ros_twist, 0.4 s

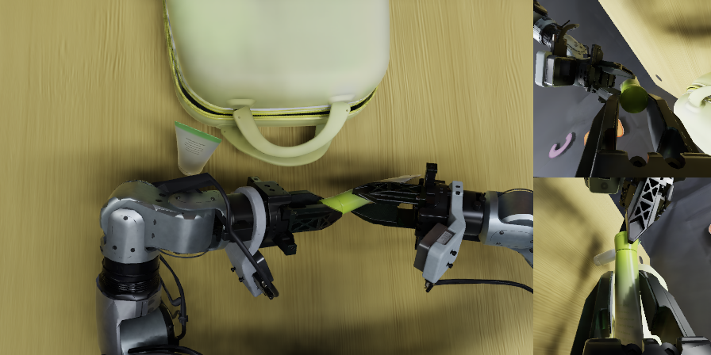R 279 -35 195, 15 94 -31, 59 17 79, 23. L 269 10 198, 17 -93 -32, 59 36 -72, 25. Camera 148 200 841, 23 -18 -96, -1 -98 19

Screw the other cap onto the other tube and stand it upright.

right_twist: {linear: {x: -0.002, y: 0.000, z: -0.004}, angular: {x: -0.02, y: 0.00, z: 0.01}}
right_gripper: {position: 0.000}
left_twist: {linear: {x: 0.000, y: 0.003, z: -0.003}, angular: {x: 0.01, y: 0.01, z: 0.01}}
left_gripper: {position: 0.000}
